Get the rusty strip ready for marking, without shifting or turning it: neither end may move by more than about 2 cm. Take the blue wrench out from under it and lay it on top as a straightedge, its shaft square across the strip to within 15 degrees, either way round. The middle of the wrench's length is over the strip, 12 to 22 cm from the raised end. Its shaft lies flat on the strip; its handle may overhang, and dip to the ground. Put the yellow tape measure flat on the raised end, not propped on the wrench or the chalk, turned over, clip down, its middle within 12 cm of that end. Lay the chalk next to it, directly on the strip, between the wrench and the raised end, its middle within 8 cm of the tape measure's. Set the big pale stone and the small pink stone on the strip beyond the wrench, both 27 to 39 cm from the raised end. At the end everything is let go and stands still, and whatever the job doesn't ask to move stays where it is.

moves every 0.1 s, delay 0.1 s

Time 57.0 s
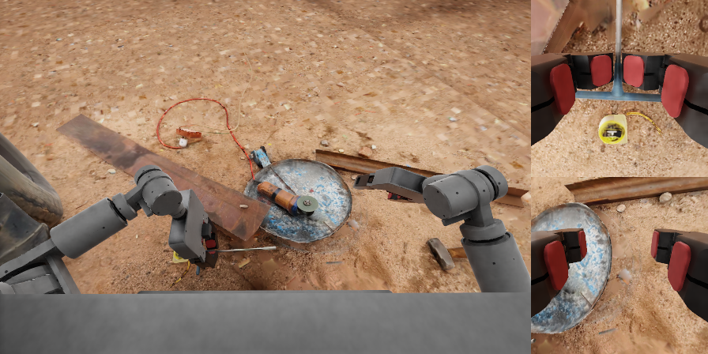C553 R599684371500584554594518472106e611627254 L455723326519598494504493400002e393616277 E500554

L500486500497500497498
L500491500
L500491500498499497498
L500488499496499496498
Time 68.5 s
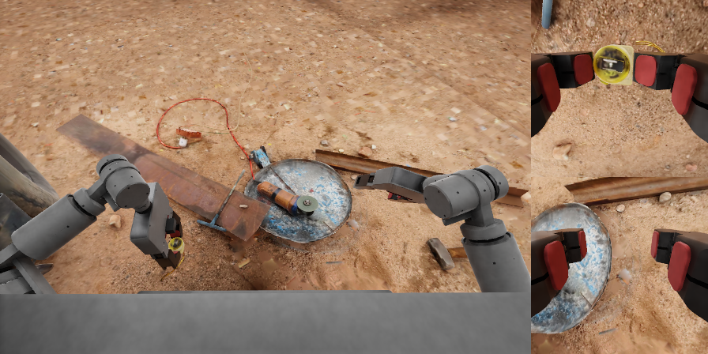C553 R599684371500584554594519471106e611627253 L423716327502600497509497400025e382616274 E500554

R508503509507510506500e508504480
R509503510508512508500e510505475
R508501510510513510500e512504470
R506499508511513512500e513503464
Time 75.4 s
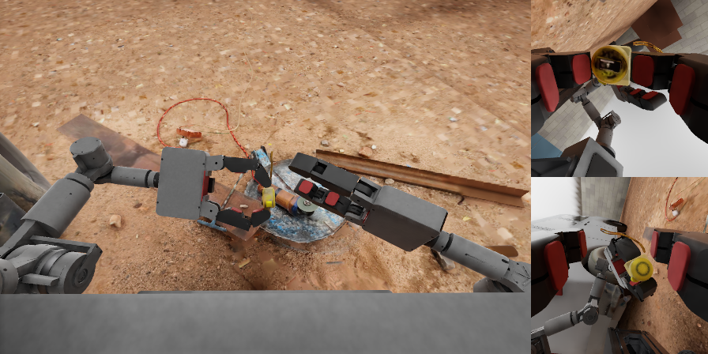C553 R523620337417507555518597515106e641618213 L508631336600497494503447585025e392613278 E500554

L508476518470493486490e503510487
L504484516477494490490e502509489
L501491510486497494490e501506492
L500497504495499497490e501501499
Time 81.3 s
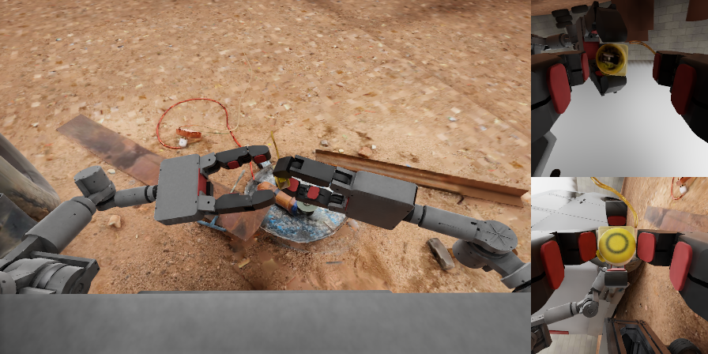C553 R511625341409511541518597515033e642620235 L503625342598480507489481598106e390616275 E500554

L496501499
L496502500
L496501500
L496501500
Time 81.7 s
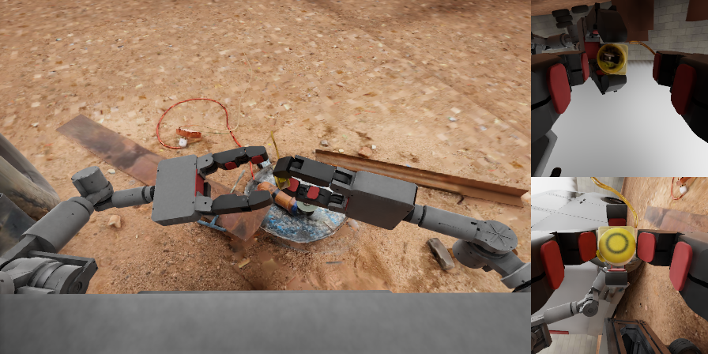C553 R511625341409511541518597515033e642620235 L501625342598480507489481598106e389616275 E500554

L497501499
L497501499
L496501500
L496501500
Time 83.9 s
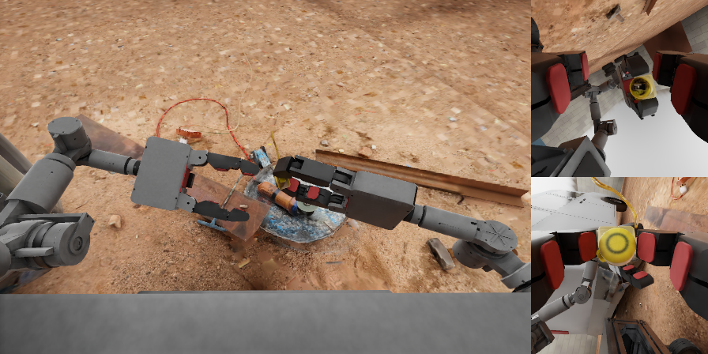C553 R511625341409511541518597515032e642620235 L488644340596526486526447581106e391602289 E500554

L464522518512505518500e506479516
L462519518510504518500e506481514
L462514519509502516500e505483512
L465510516507502513500e504485509
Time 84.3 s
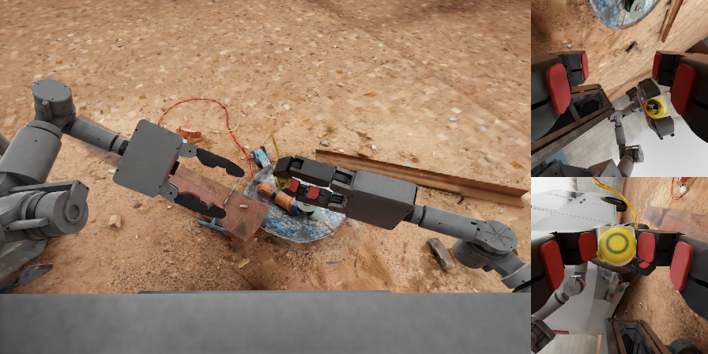C553 R511625341409511541518597515032e642620235 L475651346586549486543444571106e393594295 E500554

L470507513505501511500e503485509
L478503511503500509500e503490506
L487502506502500505500e501493504
L495501502e500497502
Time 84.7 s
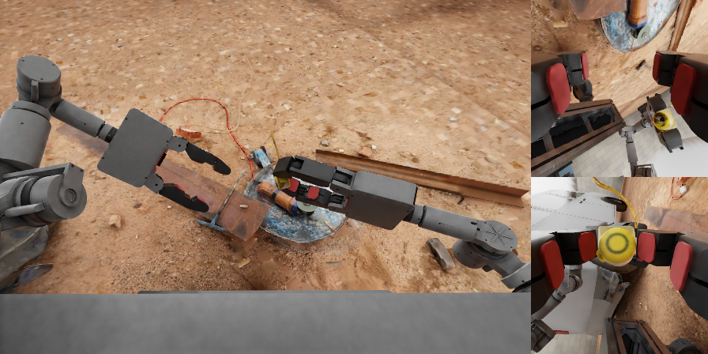C553 R511625341409511541518597515032e642620235 L463654351578562489552446567106e394590298 E500554

hold
hold
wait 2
L496506502500500501500e499498501
L487520506501499505500e498500500
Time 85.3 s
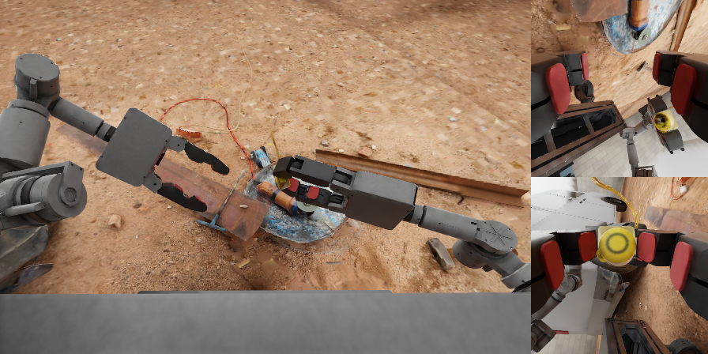C553 R511625341409511541518597515032e642620235 L463655351577562489552447566106e394590298 E500554

L473538510503498510500e499506497
L457555513504497515500e499508496
L442567514505498519500e498510495
L427573514506499522500e497510494
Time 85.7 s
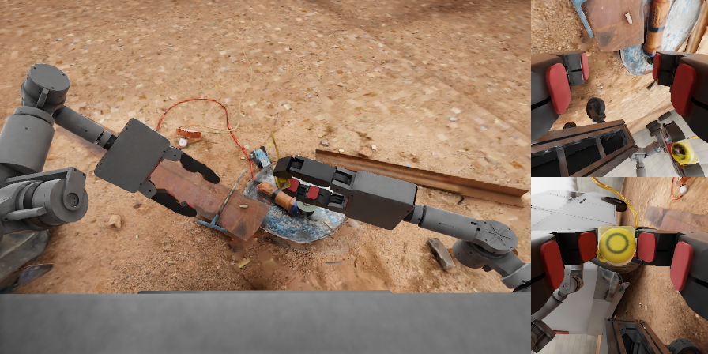C553 R511625341409511541518597515032e642620235 L445677356563578496561454565106e394593296 E500554

L413572513506501525500e497511493
L402568509506503528500e497512492
L395559507507505529500e499515490
L393547505506507528500e499514490
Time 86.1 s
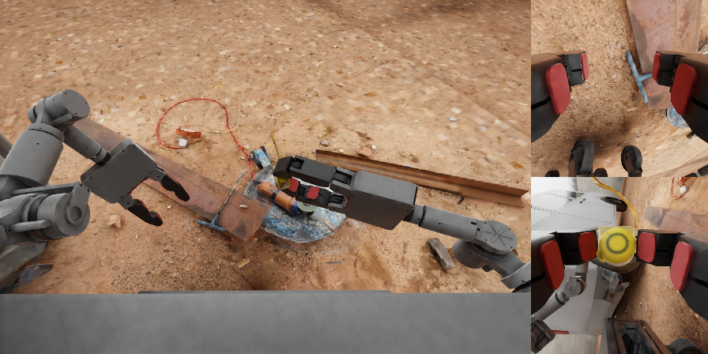C553 R511625341409511541518597515032e642620235 L410703360532595501576474560106e393597294 E500554

L396534504504509527500e497511492
L404522504503511525500e497510492
L416512504503511522500e498511491
L432504505502509519500e500510492
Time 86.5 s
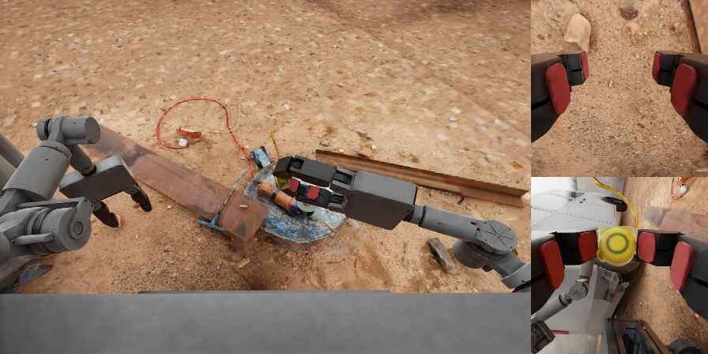C553 R511625341409511541518597515032e642620235 L363717362491599506589505545106e392602290 E500554

L451501503501507514500e500507495
L472499503501504508500e500504497
L489500501500501503500e499502499
L498500500
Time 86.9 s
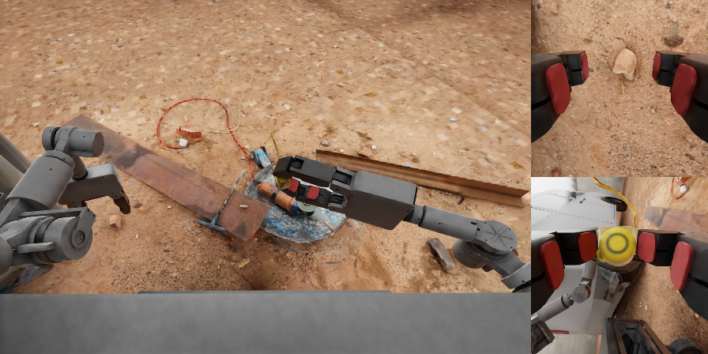C553 R511625341409511541518597515032e642620235 L349717362478597508590517539106e392604288 E500554

hold
hold
hold
R494505500502499498490e497502505
R479518499509494491490e491503521
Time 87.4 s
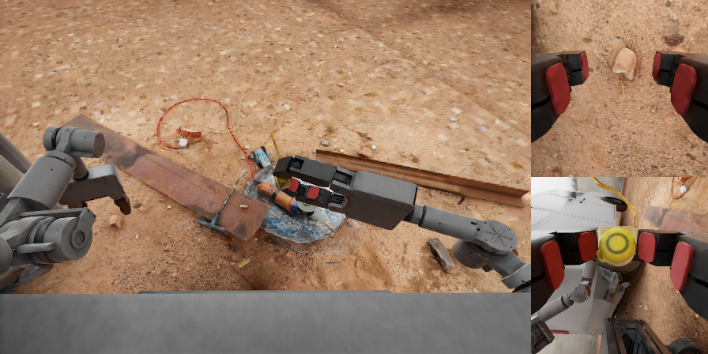C553 R511625340409511540519597515032e641620237 L349717362478597507590517539106e392604288 E500554

R464533500517488482490e485502543
R458547503522483475490e479498559
R463558510526481470490e475491566
R476560519527481468490e475483566
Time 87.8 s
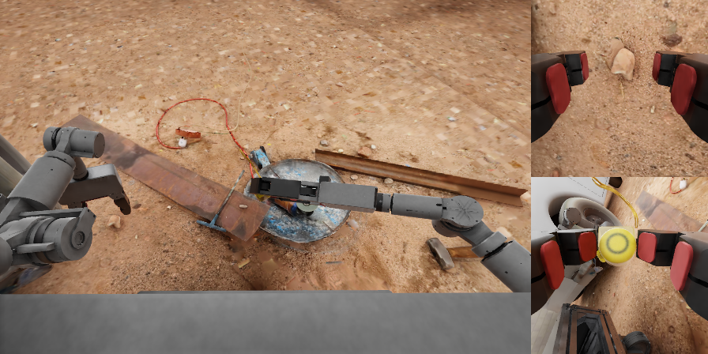C553 R494645341409533525542575551032e633618257 L349717362478597507590517539106e392604288 E500554

R492554528525483469490e476478559
R504541532521487475490e481478546
R506523524513493484490e489485527
R503508510505498494490e495494510
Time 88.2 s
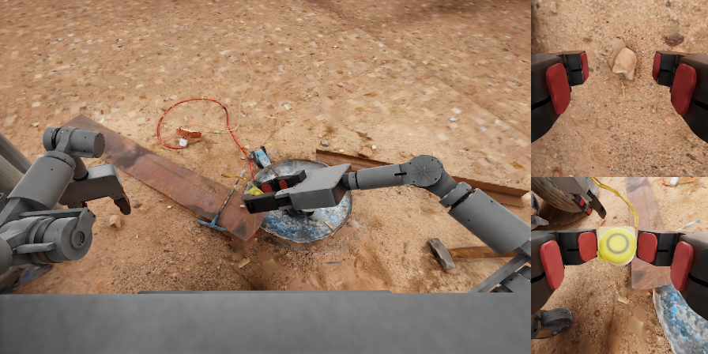C553 R493663353422558523551538577032e625612276 L349717362478597507590517539106e392604288 E500554

R500501502
hold
hold
hold
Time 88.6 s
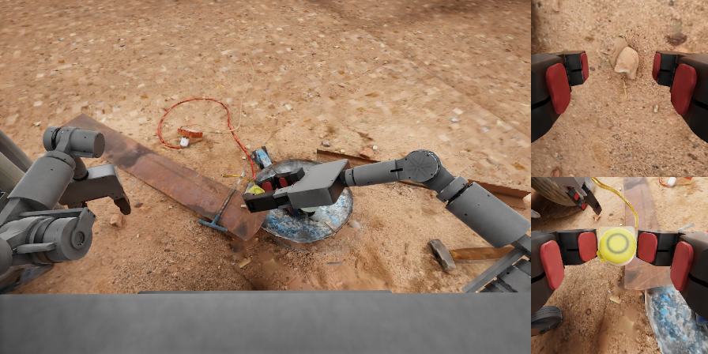C553 R493663353422558523550537578032e623610279 L349717362478597507590517539106e392604288 E500554

hold
R496508497500499498490e495499504
R486528489500496491490e484495512
R478549482502493483490e469490522
R478560483507491477490e459486525
R486559493512491474490e452482525
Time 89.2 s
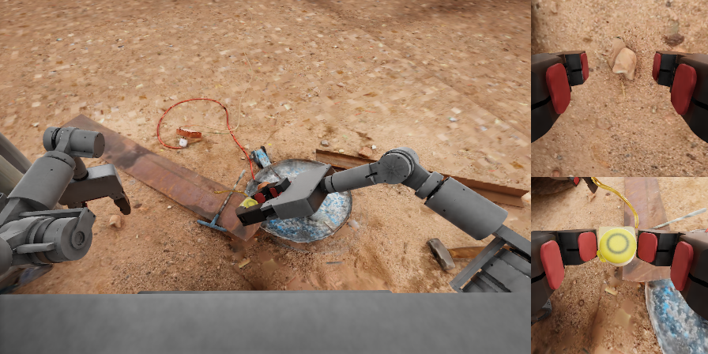C553 R487678347432570520551526582032e615607284 L349717362478597507590517539106e392604288 E500554

R496548510516492474490e451478523
R500530525518493477490e454477518
R501514529517495483490e462481512
R501503522512497490490e478488506
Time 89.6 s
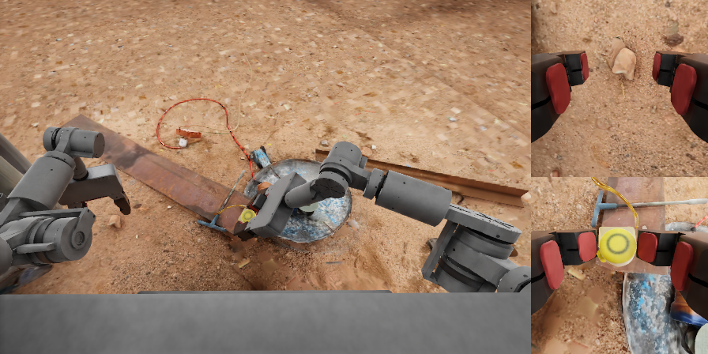C553 R485696351457585531544489589032e596599292 L349717362478597507590517539106e392604288 E500554

R500499510505499496490e491496502
R500500502
hold
hold
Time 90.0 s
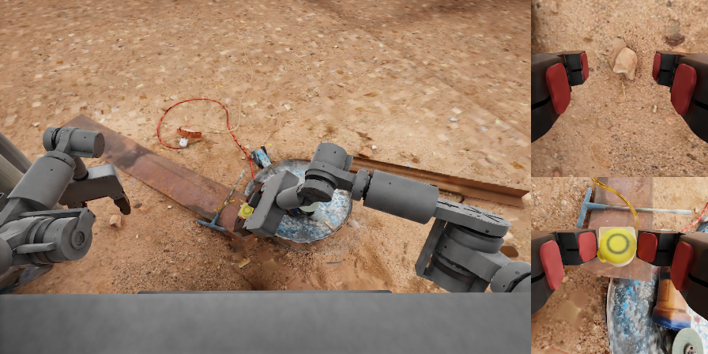C553 R485696356461584537542480589031e591597293 L349717362478597507590517539106e392604288 E500554

hold
R499506501
R498512501
R498514501
R497514500
R498514500
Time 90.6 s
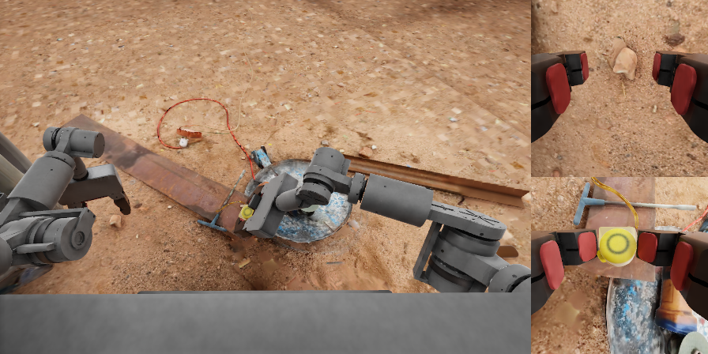C553 R485701356462585537542480588031e590598292 L349717362478597507590517539106e392604288 E500554

R498514500
R498513501
R498511501
R499509500
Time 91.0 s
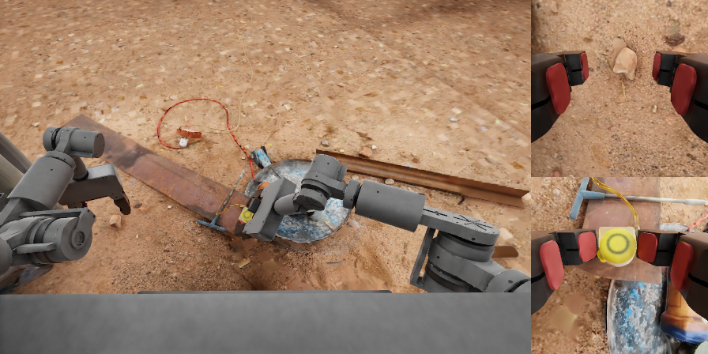C553 R484707357462585537542480588031e588599290 L349717362478597507590517539106e392604288 E500554

R500508500
R500503500500499500540
R499499500500499500540
R498493499500500500540
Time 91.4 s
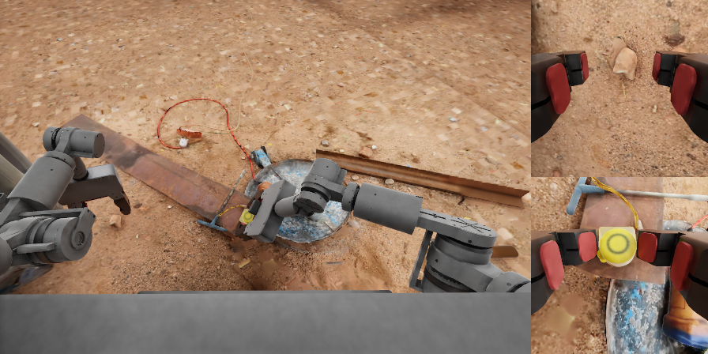C553 R485709357462585537542480589049e587600289 L349717362478597507590517539106e392604288 E500554

R497488498500500500540
R497486499500500500540
R498487499500500500511
R498487499
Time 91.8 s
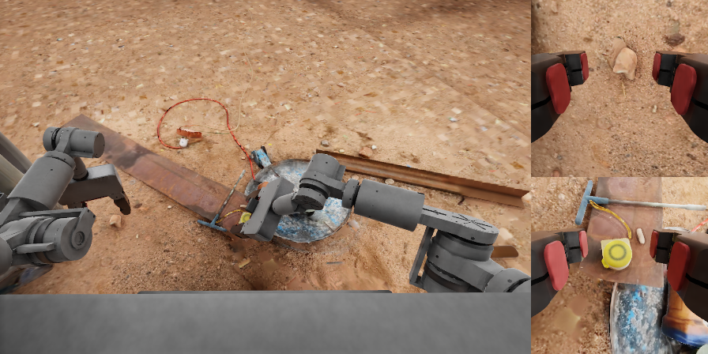C553 R482704356461584537541480589105e587599291 L349717362478597507590517539106e392604288 E500554

R497487499
R498490499
R499496499
hold
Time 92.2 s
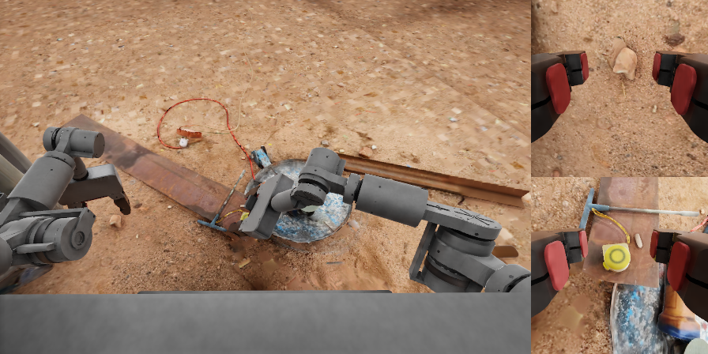C553 R481699355461584537541480589106e588597292 L349717362478597507590517539106e392604288 E500554

hold
hold
R507496503e508500502
R526485508e526497507
R546472514e545493511
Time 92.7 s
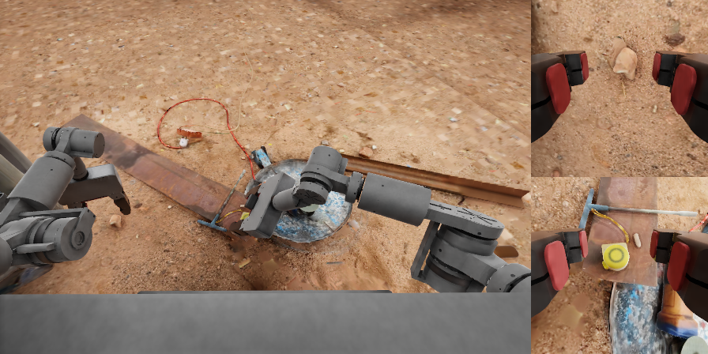C553 R484698356461584537541481589106e591597293 L349717362478597507590517539106e392604288 E500554

R555463515e552490509
R553463512e549489506
R536475507e533492502
R515490503e513497500
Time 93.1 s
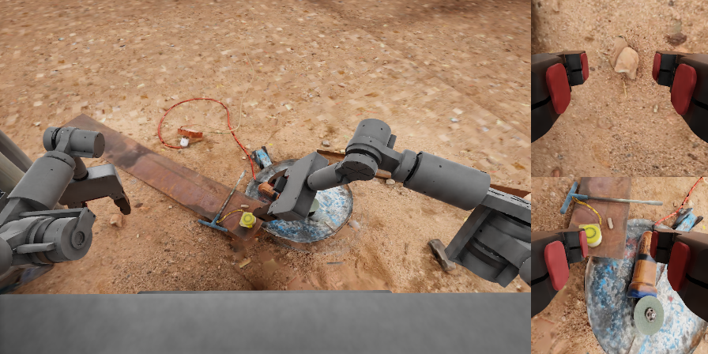C553 R505683362461584537542480589106e609593296 L349717362478597507590517539106e392604288 E500554

R503499500
hold
hold
hold
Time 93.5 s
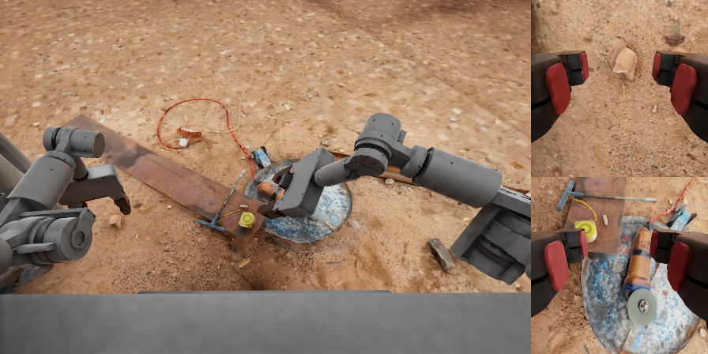C553 R507682363461584537542480589106e612593296 L349717362478597507590517539106e392604288 E500554

hold
L500507501
L500513501
L500514501
L500513501
L500514500
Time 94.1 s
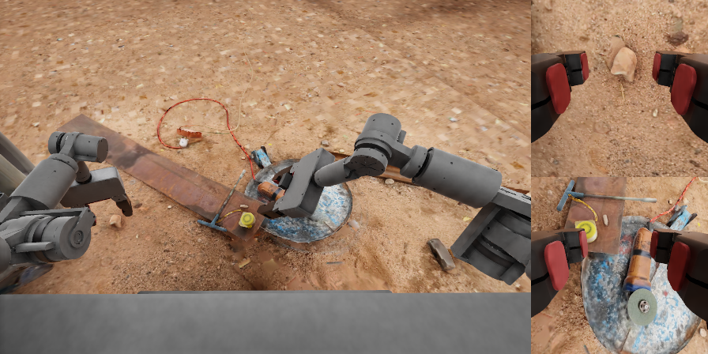C553 R507682363461584537542480589106e612593296 L349722362478597507590518539106e391603288 E500554

L500514501
L500511501500501500464
L500508501500501500464
L500507500500500500475
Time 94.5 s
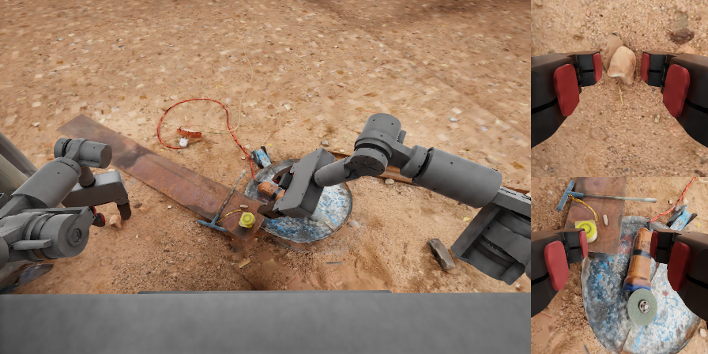C553 R507682363461584537542480589106e612593296 L349727362478597508591518539064e390602289 E500554

L500506500500500500482
L500505501500500500489
L500504501500500500478
L500503500501500500487
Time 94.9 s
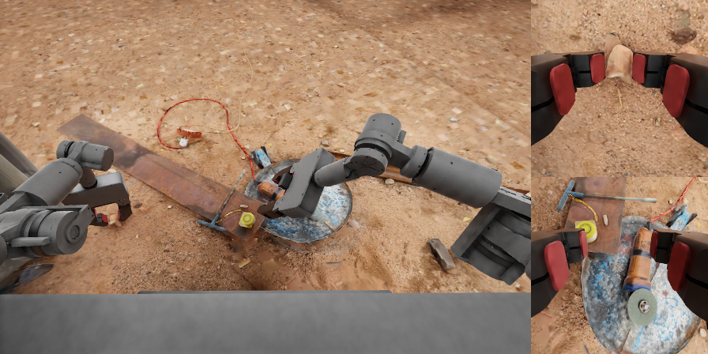C553 R507682363461584537542480589106e612593296 L349729363478597508591518539027e390601290 E500554

L500503499
L500503499500500500490
L500502500499500500490
L500502500500500500491
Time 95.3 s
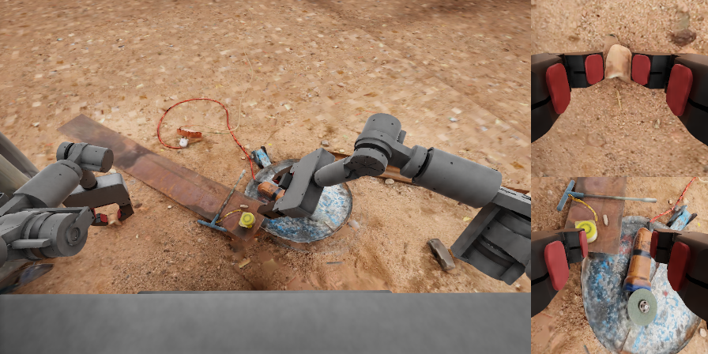C553 R507682363461584537542480589106e612593296 L349729363478597509591517539019e390601290 E500554

L500501501500500500493
L501498498500500500494
L500492500
L499489499e501504497
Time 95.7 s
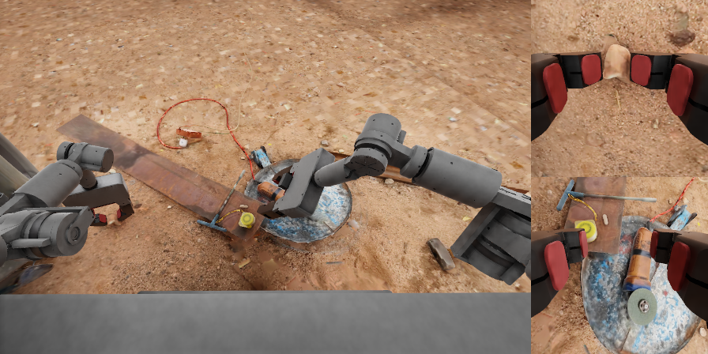C553 R507682363461584537542480589106e612593296 L349729363478597509590517539014e390602290 E500554

L500488499
L500487499
L500486499
L500487499
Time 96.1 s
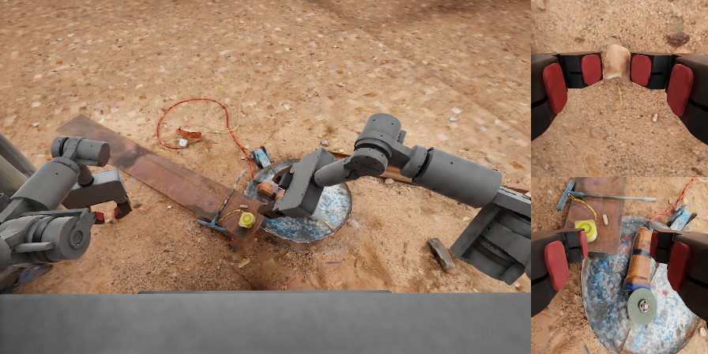C553 R507682363461584537542480589106e612593296 L349722363478597509590517539014e391604288 E500554

L500487499
L500487500
L500487500
L500492499
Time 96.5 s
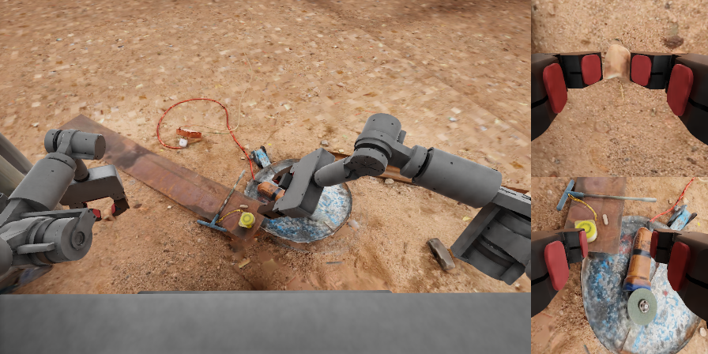C553 R507682363461584537542480589106e612593296 L349718363478597509590517539014e392604287 E500554

L500497499
hold
hold
hold
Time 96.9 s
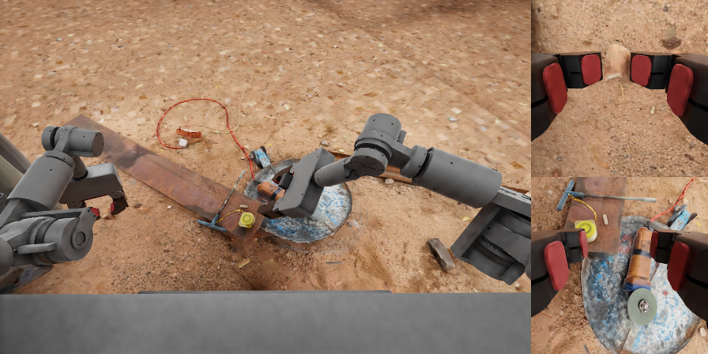C553 R507682363461584537542480589106e612593297 L349716363478597509590517539014e392605287 E500554

L508500513502504500496e500500500
L536499546509514499496e502507496
L581496578517526496496e507515488
L628491585521534492496e510520483
L659485566520535489496e511521482
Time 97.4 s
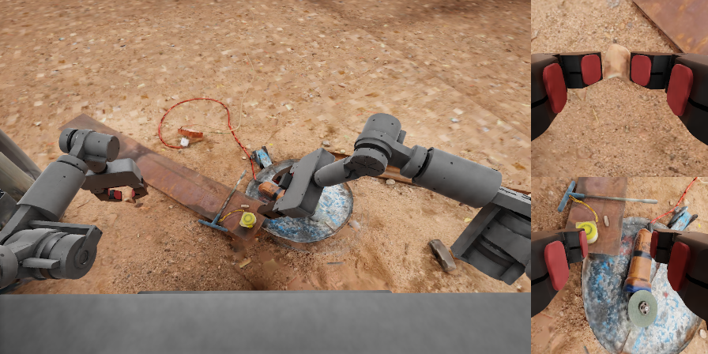C553 R507682363461584537542480589106e612593296 L380713392490593536599507509014e394609284 E500554

L597491528511520493496e506512489
L583490512508516493496e505510490
L580489508508515494496e505508491
L545494503504507496500e503505495
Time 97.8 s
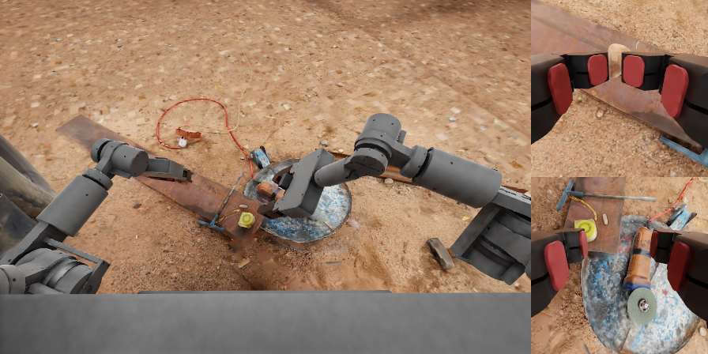C553 R507682363461584537542480589106e612593296 L419709401511587549598498482002e397614280 E500554

L507500500
hold
hold
hold
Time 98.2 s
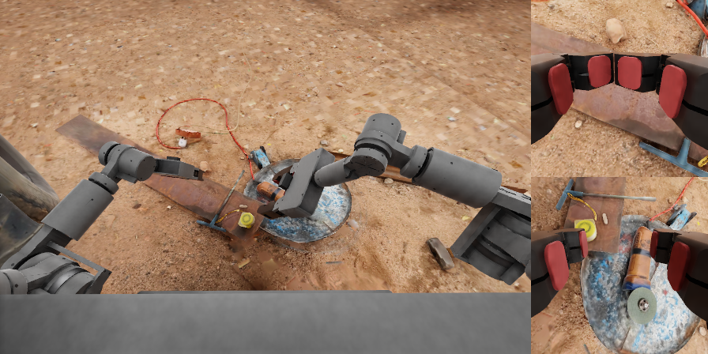C553 R507682363462584537542480589106e612593296 L426707402515585550597496478002e398615278 E500554

hold
hold
hold
L497495498500497500540
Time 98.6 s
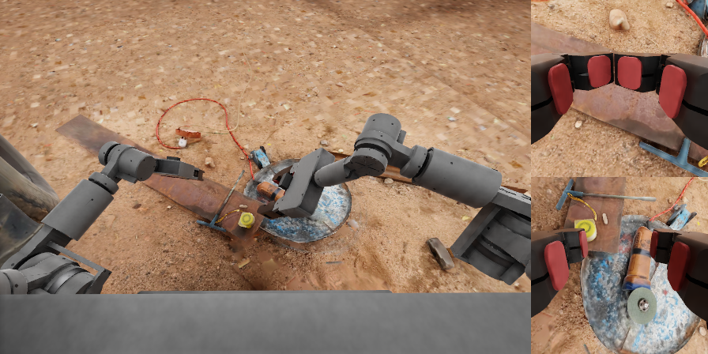C553 R507682363462584537542480589106e612593296 L426707402515585550597496478002e398615278 E500554

L494491497500495500540
L492489497500494500540
L493489496500494500540
L493491497500494500540
